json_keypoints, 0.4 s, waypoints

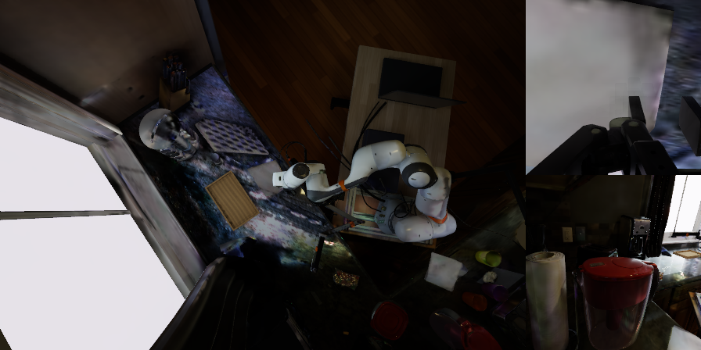R 637 -72 38, 13 16 -98, -80 60 -1, 30. Camera 717 54 1492, 2 -12 -99, -98 -19 0
{"arm": {"points": [621.6, -90.6, 155.1, 657.3, -86.7, 37.8, 617.1, -56.6, 37.4]}}

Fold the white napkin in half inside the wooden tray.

{"arm": {"points": [623.0, -91.1, 129.9, 657.9, -87.0, 12.5, 618.3, -55.8, 12.6]}}
